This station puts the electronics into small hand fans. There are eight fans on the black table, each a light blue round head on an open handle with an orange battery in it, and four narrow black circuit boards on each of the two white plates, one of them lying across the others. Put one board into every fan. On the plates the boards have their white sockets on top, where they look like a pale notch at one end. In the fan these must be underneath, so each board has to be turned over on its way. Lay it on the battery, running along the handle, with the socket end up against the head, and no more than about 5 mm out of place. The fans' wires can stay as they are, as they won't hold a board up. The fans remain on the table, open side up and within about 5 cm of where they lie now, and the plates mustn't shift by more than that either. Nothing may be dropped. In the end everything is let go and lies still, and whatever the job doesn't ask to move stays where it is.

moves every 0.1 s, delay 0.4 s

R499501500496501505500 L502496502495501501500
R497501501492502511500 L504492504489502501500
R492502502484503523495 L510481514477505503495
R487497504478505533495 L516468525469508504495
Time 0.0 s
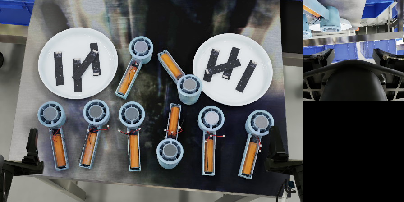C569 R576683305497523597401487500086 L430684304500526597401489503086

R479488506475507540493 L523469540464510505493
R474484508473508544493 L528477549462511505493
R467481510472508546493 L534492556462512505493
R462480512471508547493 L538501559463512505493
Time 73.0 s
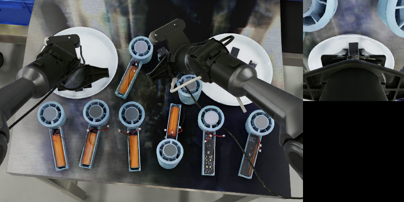C569 R511703354474586544415501447019 L457713343495596527401498489021

R504506498497500498500 L499506497
R502501499497500499500 L499506497
R501493501497500499500 L499506497
R500486503497500499500 L499506497
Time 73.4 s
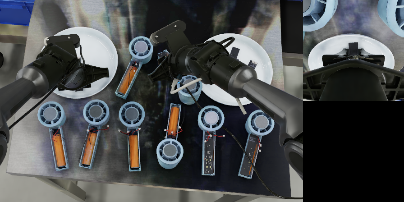C569 R512704354474586544415501447029 L457713343495596527401498489018

R501487502497500499500 L499506497
R502491500497500499500 L499506497
R503498498496501499500 L499506497
R504503497496501499500 L499506497
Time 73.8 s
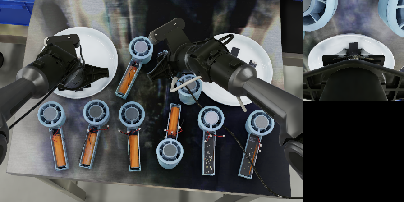C569 R511702354474586544416502446029 L457713343495596527401498489018

R504505497497501499500 L499506497
R504505497497501499500 L499506497
R504505497497501500500 L499506497
R504505497497501500500 L499506497
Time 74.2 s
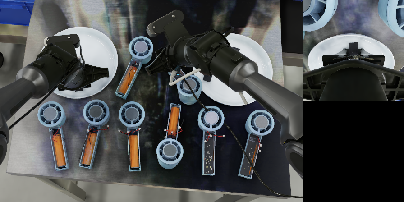C569 R510697356474586544416502446029 L457713343495596527401498489018

R504506497497501499500 L499506497
R504507498497501499500 L499506497
R504507497496501499500 L499506497
R504506497497501499500 L499506497
R504507497497501499500 L499506497
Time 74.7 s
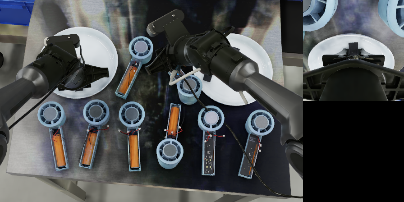C569 R510697356474586544416502446029 L457713343495596527401498489018

R504507497497501499500 L499506497
R504506497497501499500 L499506497
R504507497497501499500 L499506497
R504507497496501499500 L499506497
R504507497496501499500 L499506497
R504507497497501499500 L499506497
R504506498497501499500 L499506497
R504506498497501499500 L499506497
R504506498497501499500 L499506497
R504506498497501499500 L499506497
R503506498497501499500 L499506497
R504506498497501499500 L499506497
R503506498497501500500 L499506497
R503506498497501500500 L499506497
R503506498 L499506497
R503506498 L499506498
R503506498 L499506497
R502505498 L499506497
R502505498 L499506497
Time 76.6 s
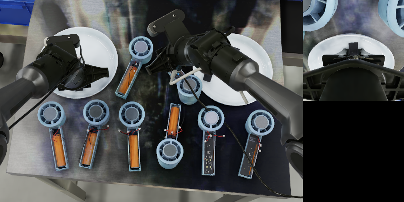C569 R511697356474586544416502446029 L457713343495596527401498489018

R501504498 L499506497
R501504498 L499506497
R500503494496504502500 L500497499500499500507
R500502490492508506500 L501488501501499499500
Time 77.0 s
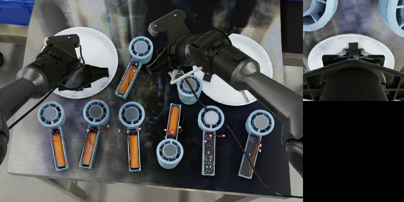C569 R511697356474586543415501447029 L457713343495596527401498489018

R496495481485516516525 L505478500501497496500
R492488473479523524525 L509469498500495493500
R489480467474528529513 L523460496500490484500
R487477464470529531500 L534456493500486475500
R489481460465529530500 L547449488498481465500
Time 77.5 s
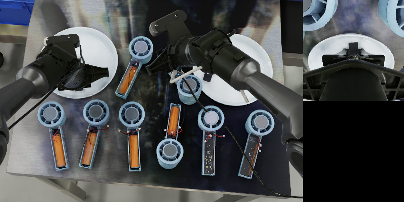C569 R511697354472587540413495451035 L457713343496596527401499488019

R492487457461527529500 L556444486496477457500
R496493453457525526500 L557446480490476455500
R499497451454524525500 L554450476485476455500
R499495450452522524500 L548461467476477458500
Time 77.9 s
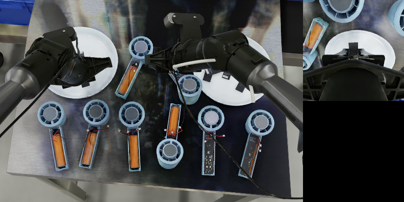C569 R508691345456585529410459485053 L464702341509596527404516476019

R497492450451521524500 L544469461469478459500
R493484453452520526500 L542470458464481460500
R490478456452519528500 L543468457462482459500
R488470463453519531500 L543461460462485457500
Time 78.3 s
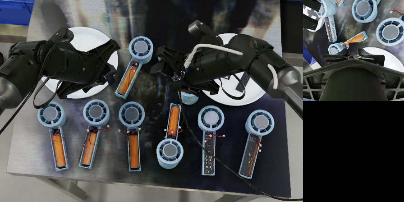C569 R508688334441580513425440526053 L478687337540588526426548454019

R488463468454518533500 L543455463462487456500
R490465480460519531500 L538452471466489458500
R493469491466519528500 L532450478470490460500
R495476495474514522500 L523458485478493468500
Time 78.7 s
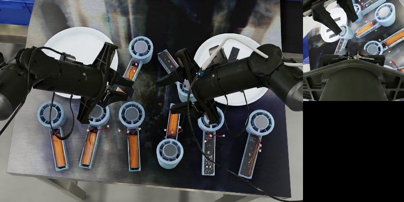C569 R509684321422563499458448574053 L491679324570570512465548419019

R496482496480508518500 L517464490484496475500
R495487494486503513500 L513471492489499482500
R494489492490499511500 L511475491493502485500
R493490490491497510500 L510478491494503487500
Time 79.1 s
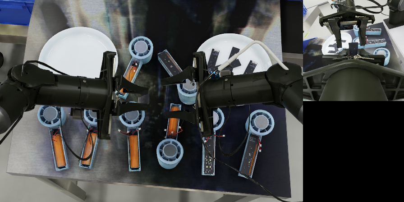C569 R508677318409541505492471595053 L499671317589544507494526404019

R493490490492497510500 L510479491495504488500
R493490490492496510500 L509479491496504488500
R493491490492496509500 L509479491496504488500
R493491489493496509500 L509479491496504488500
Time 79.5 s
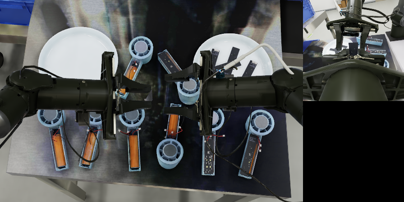C569 R508675319408537509501477597053 L500668317592537509502520402019

R493491489493496509500 L509479491496503488500
R493491489493496509500 L509479492496503489500
R493491489493496509500 L509479492496504489500
R493491489493496509500 L509479492496504489500
R493491489493496509500 L509479492496504489500
R493491489492496509500 L509479492496504489500
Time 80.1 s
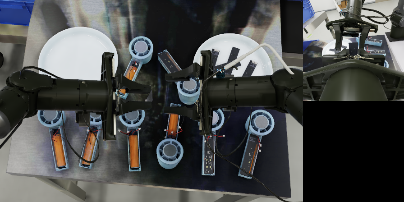C569 R508675319407537510502478598053 L500668316593537509502519402019

R493491489493495509500 L509479492496503489500
R494494490494495507500 L509479492496503489500
R495496491495495506500 L509481493496503490500
R495496492496496505500 L508482493496503490500
R496496492496496505500 L507482493496503490500
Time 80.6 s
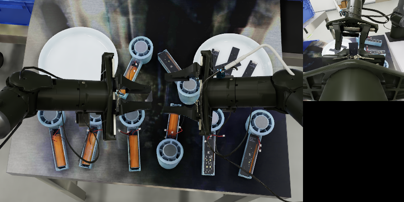C569 R508674319407534510503480598053 L501668316593536509502519402019

R496496492496496505500 L507482493497503491500
R496496492496496505500 L507483493497503491500
R496496492496496505500 L507483494497503491500
R496496492496496505500 L507483494497503491500
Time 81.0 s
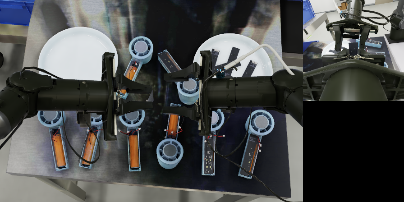C569 R507673318406533509503480598053 L501667316593535509502518402019

R496497493497496504500 L507483494497503491500
R497498495498497503500 L507483494497503491500
R499499497 L507483494497503491500
R499499498 L506486494497503493500
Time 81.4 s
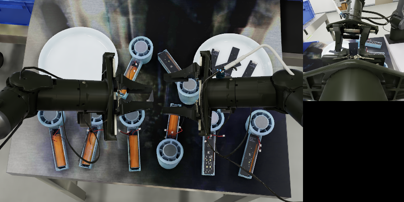C569 R507673318406532508502482598053 L501667316593535509502518402019

R499499498 L504490496498502495500
R499500498 L502495498499502497500
R499500498 L502496499
R499499498 L502497499
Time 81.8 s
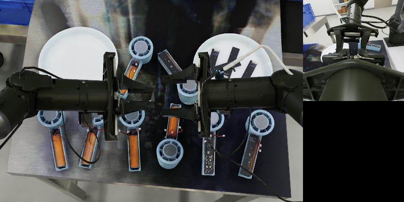C569 R506673317405530506501484599053 L502665315595531507502517401019

R499499498 L501498500
R499499498 L501498500
R499499498 L501498500
R499499498 L501498500
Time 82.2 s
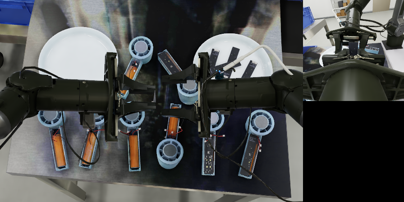C569 R506673317405530506501484599053 L503663314596529506501516401019

L501498500
L501498500
hold
hold
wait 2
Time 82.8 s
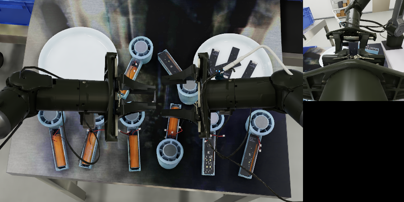C569 R506672316405529505500484599053 L503663314596528505501516401019

hold
hold
hold
hold
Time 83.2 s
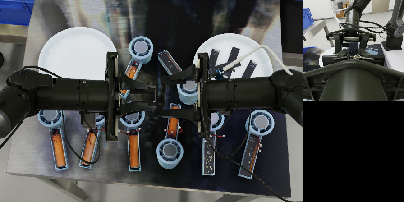C569 R506672316404529505500484599053 L503663314596528505500515401019

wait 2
R499498499500500498500
R499495498501500496500
R496493497501500494500
R494490496502500492500
R492494498501501494500
R491498501501502496500
R493500503502502497495
R496499505503502498495
R498498506502502499493
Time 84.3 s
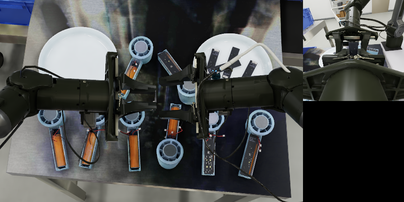C569 R505671315406533503498485599053 L503663314596527505500515401019

R499498506502502499493
R498498506502502499493
R498499505502502499493
R499499506502502499493
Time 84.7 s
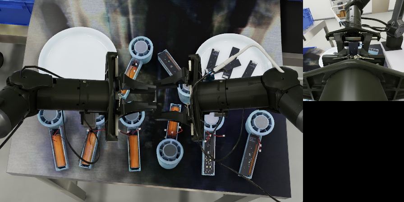C569 R503671314407535503498485599048 L503663314596527505500515401019

R499499506502502499493
R499499506502502499493
R500499506502502499493
R500499507502502499493
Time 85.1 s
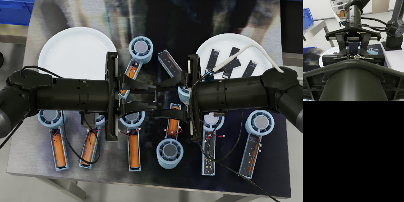C569 R502671314407535503497485599038 L503663314596527505500515401019

R500499506502502499493
R500499506502502499493
R500498506502502499493
R500498506502502499493
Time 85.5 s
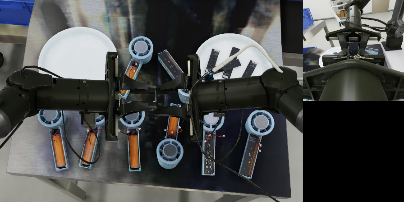C569 R502671314407535503497485599028 L503663314596527505500515401019

R500499507502502499493
R500499507502502499495
R500498507502502499495
R500498507502502499507
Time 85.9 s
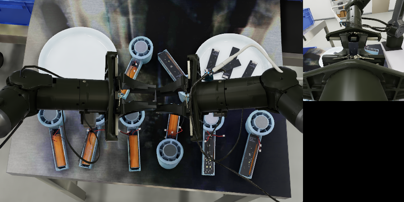C569 R502671313407535502497485599020 L503663314596527505501516401019

R500498507502502499500
R500499506502502499500
R500499506502502499500
R500499506502502499500
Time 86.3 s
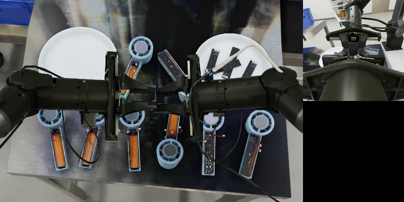C569 R502671314407535502497485599019 L503663314596527505501516401019

R500499506502502499500
R500499506502502499500
R500499506502502499500
R500499505
R501499504
R501499504
R501499504
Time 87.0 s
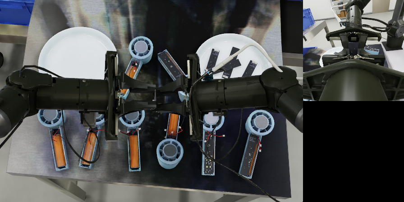C569 R502671314407536503497485599019 L503662315596527505501516401019

R501499503
R500500503
R500499503
R501499504 L501501499499500500518
R501500503 L501501499499500500518
R501500502 L500500500501500500510
L498501502
L498501502
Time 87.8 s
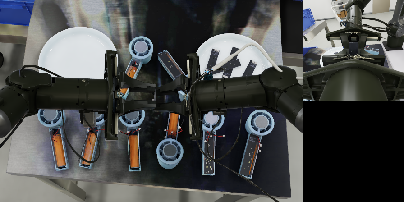C569 R502671314407536503497484599019 L503662315596527505501516401022

L498501502
L498501502
L498501502
L498500502
L498500502
R502500495500498498500 L493500503501498501500
R504501491500496497500 L488499503501498502500
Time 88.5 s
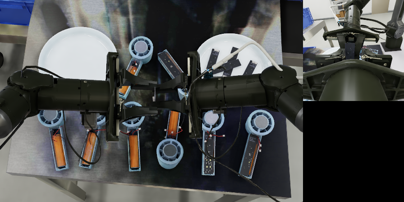C569 R502671315407536505498483599019 L503662314596527504500514401036

R500511482503489489500 L478496515503494502500
R495520474505482483500 L469492526505490503500
R489529470513475475500 L458493540507485504500
R486538470519471469500 L450493550508482504500
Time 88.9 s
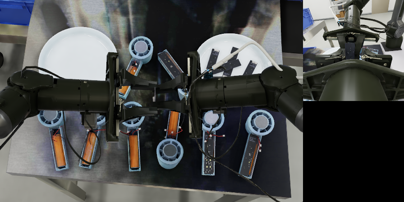C569 R502671315407537504498483599019 L503663314596527505501515401036

R486538480527470468500 L443491555509480504518
R487535492534472469500 L439490554510479504518
R484524505541473475500 L441492547508481505509
R481514514545474479500 L445493540507483505500
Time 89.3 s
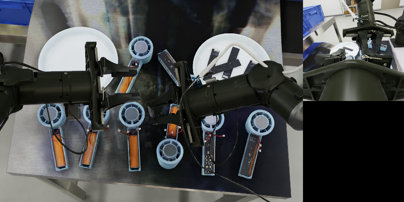C569 R500677307416554490474477594019 L492662323594530518512519403036

R478509516545473481500 L458495528505488504500
R477507515545472482500 L469496520504491503500
R484513510541472478500 L482498512502495502500
R490517506539472474500 L490498507502497502500
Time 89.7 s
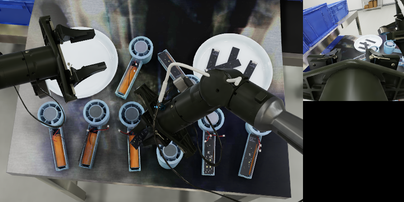C569 R495687301444581486433465565019 L473659339586530540533527410054

R496516507536477473500 L494499505502498502500
R500512510535480474500 L495499505
R499503514529486483500 L495499505
R496496516524489490500 L495499505
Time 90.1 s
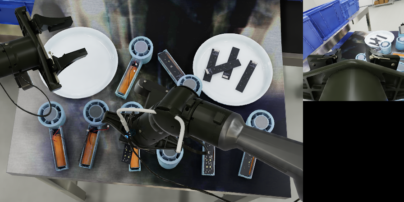C569 R490692299469595504408469523019 L465658344582530549540530413054

R494491518518493497500 L495499505
R493489519514495501500 L495499505
R493488518511497502500 L496499505
R493488518511497502500 L496499504
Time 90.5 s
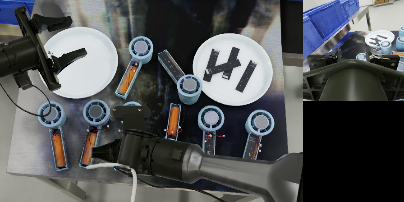C569 R492699296494597522400494498019 L465658344582530549540530414054

R493488518511496503500 L497500503
R493489518510496503500 L498501502
R493489518510496503500 L498501502
R493489518510496503500 L498501502
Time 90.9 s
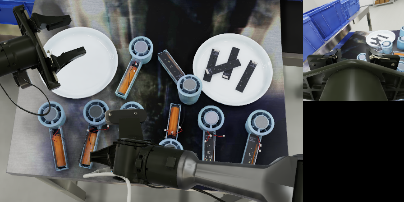C569 R492699296497596527400499494019 L464657345582530549540531414054

R493489518510496503500 L498501502
R493489518510496503500 L498501502
R493489518510496503500 L498501502
R493489518510496503500 L498501502
R494489517510497503500 L499500502
R495491514508497502500
R496492510506498502500
R497493507505498501500
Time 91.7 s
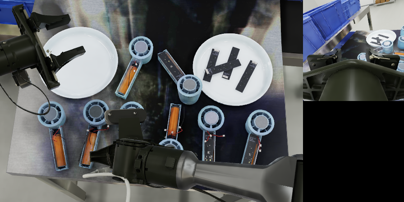C569 R492699297497596529400499494019 L464658345581530550541532414054

R498494507504498501500
R498494507504498501500
R498494507504498501500
R498494507504498501500
